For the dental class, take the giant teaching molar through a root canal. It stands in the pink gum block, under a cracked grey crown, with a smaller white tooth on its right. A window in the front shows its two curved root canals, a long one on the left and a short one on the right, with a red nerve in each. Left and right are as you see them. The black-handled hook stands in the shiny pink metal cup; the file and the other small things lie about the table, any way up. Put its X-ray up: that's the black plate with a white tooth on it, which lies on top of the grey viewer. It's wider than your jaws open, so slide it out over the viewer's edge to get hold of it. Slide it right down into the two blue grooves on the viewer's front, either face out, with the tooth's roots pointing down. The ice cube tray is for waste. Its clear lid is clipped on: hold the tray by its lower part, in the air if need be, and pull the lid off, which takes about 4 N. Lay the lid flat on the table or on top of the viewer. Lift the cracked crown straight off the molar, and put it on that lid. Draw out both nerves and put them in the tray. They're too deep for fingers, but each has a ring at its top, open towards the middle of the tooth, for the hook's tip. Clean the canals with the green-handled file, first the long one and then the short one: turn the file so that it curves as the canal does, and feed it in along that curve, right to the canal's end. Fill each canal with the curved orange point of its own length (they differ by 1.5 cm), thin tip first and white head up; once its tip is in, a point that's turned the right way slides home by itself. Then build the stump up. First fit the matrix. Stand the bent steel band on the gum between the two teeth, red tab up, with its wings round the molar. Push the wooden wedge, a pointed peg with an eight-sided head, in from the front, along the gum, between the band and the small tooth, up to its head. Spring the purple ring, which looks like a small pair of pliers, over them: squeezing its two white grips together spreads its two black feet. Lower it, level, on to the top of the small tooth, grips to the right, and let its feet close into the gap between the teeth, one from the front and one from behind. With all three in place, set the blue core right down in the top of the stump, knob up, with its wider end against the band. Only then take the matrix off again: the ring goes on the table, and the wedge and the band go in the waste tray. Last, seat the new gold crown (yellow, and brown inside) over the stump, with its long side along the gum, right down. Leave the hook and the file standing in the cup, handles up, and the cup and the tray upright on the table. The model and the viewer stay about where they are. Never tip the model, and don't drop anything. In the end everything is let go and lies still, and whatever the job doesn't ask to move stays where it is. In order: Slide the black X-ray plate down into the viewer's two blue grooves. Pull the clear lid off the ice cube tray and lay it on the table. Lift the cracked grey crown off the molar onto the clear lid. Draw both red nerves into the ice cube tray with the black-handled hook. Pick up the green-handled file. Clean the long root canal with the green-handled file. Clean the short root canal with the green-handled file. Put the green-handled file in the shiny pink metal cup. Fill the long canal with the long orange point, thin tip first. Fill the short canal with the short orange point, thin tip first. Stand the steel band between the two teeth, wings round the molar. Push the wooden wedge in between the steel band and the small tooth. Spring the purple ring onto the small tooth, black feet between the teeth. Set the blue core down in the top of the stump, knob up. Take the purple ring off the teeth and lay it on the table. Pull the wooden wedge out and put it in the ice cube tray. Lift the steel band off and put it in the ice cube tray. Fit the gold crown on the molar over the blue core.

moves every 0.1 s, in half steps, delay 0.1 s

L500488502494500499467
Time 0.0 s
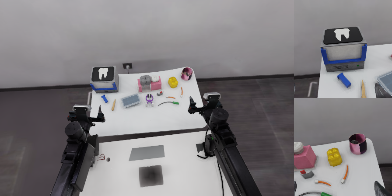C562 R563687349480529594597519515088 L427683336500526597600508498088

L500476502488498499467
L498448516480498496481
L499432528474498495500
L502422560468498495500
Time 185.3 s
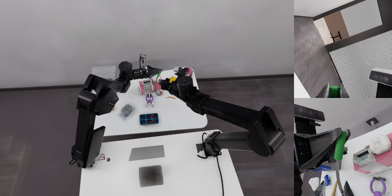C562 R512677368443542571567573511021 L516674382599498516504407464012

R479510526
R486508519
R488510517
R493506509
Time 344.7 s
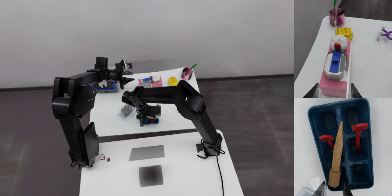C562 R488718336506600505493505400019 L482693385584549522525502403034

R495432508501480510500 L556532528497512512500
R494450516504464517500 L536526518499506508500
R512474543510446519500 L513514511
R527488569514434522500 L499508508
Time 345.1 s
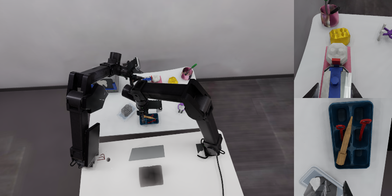C562 R489709339497600507512507401019 L491696389584552516519501402034

R547502593522422518500 L495506506
R554506604530416517500 L493508505
R560504601539414512500 L496510504
R563498597545414509500 L496510504
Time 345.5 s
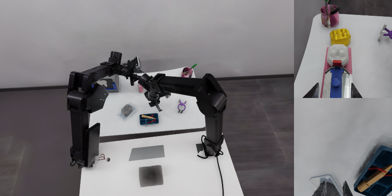C562 R502711356482597515553523418019 L491696389584552517519501402034

R566490587552416501500 L496510504
R568484581557418496500 L496510504
R569478569559422490500 L496506504
R572474564560426484500 L498504502
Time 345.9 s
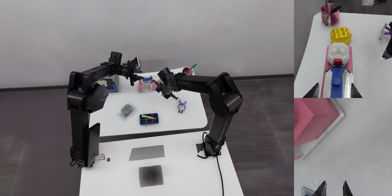C562 R519712370472590532584539462019 L490697390583553517519501402034

R575470556563430476500
R575468550565432470500
R572468539562438466500
R571466535560444462500
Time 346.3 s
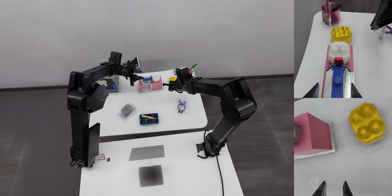C562 R536709378470581550595528511019 L490697390583553517519502402034

R558470526550454465500
R548474519543462468500
R529480511528474479500
R517486508518484486500
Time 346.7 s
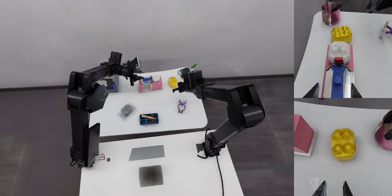C562 R547707380472574561593506536019 L490697390583553517519502402034

R503488508511492495500
R497490508508496499500
R495488508506498503500
R495488508
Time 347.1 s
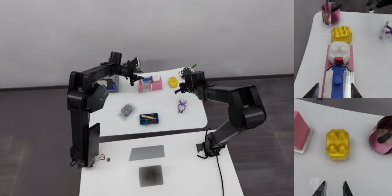C562 R549707381473573563592500540019 L490697390583553517519502402034

R493490507
R493490505
R495490506
R496492504
R498496504
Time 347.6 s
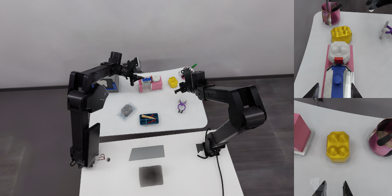C562 R549706381472572563591500541019 L490697390583553517519502402034

R498498502
hold
hold
hold
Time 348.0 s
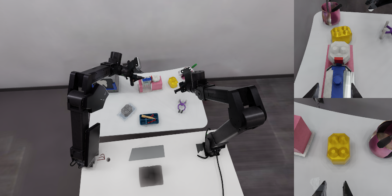C562 R548705381472572564591500541019 L490697390583553517519502402034

hold
L514506505
L525514509502498500500
L541522508
L549526509
L541524508
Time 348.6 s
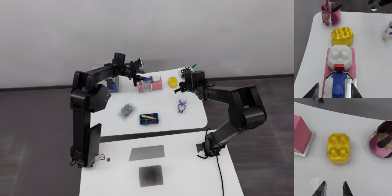C562 R548705381472572564591500541019 L497701391583554518519503402034

L529516507
L519508506
L518506504
L510502501498500498500
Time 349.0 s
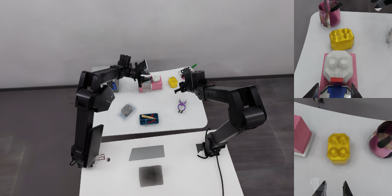C562 R548705381472572564591500541019 L501704392582554518520503402034

hold
L500496500498500500466
L500496500498500498466
L498498498498500500480
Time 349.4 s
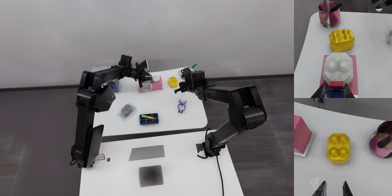C562 R548705381471572564591500541019 L502704392583554518519503402013

L500498498498500500487
L500498498498502500487
L500498498498502500487
hold
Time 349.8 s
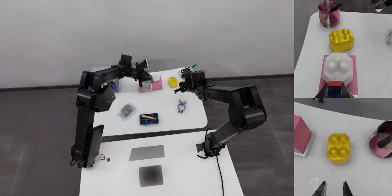C562 R548705381471572564591500541019 L502704392583554517519502402013

hold
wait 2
L500488500
L500476500
L500470498
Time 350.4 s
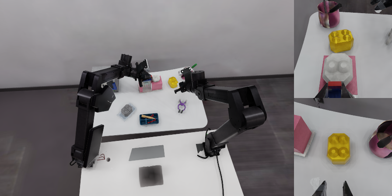C562 R548705381472572564591500541019 L502703392583554517519501402013

L502464500
L502460500
L502460500
L502452500500498500490
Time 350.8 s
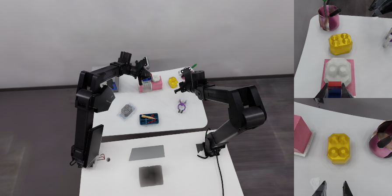C562 R548705381472572564591500541019 L502698392583554516519501402013

L502446498498496500490
L504448496486490501490
L504456496476484502490
L503476486458470502490
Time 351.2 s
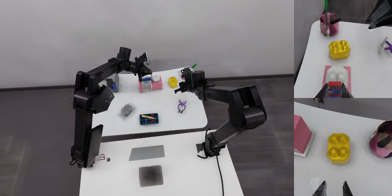C562 R548705381472572564591500541019 L502690391582555515523493403013

L502492478445462503490
L505506466438454502490
L504516458434450501490
L505522450434446501490
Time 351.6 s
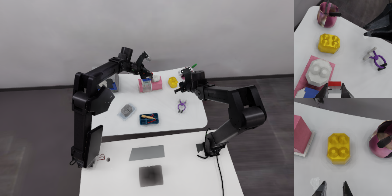C562 R548705381472572564591500541019 L503691384578561512545458421013

L503526448434444501490
L499528446433442503490
L497530445433440503490
L493528445435438506490
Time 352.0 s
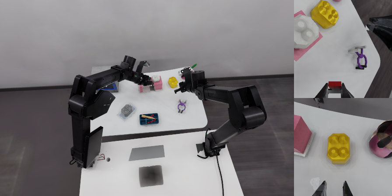C562 R548705381472572564591500541019 L504697372573568509566434466013

L494528443437438506490
L490526443439436506490
L486524442439434506490
L482522442441432506490
